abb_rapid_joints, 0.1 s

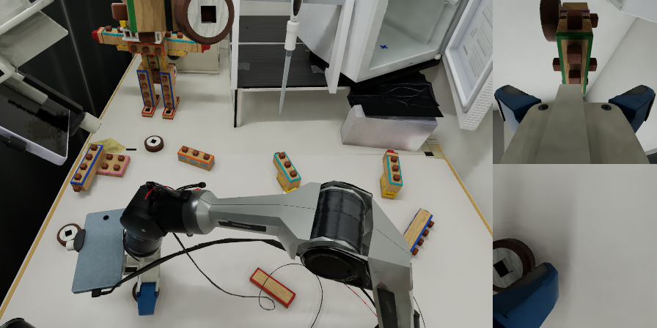R joints 70 116 -88 -1 52 114, 134 146 19, -2 23 -97, 99 11 1, 76. L joints -28 50 -73 -77 31 3, 191 75 621, 49 -79 36, 86 39 -31, 29. Camera -136 -16 705, 66 -5 -75, -3 -100 5
T_ROB_R: MoveAbsJ [69.7,115.9,-88.2,-0.8,52.1,114.4], vmax, fine, tool0;
T_ROB_R: g_MoveTo 76.0;
T_ROB_L: MoveAbsJ [-27.7,49.6,-72.8,-76.6,31.1,2.9], vmax, fine, tool0;
T_ROB_L: g_MoveTo 29.3;

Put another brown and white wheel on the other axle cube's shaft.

T_ROB_R: MoveAbsJ [69.7,116.7,-87.6,-0.9,50.5,114.2], vmax, fine, tool0;
T_ROB_R: g_MoveTo 76.9;
T_ROB_L: g_MoveTo 0.0;
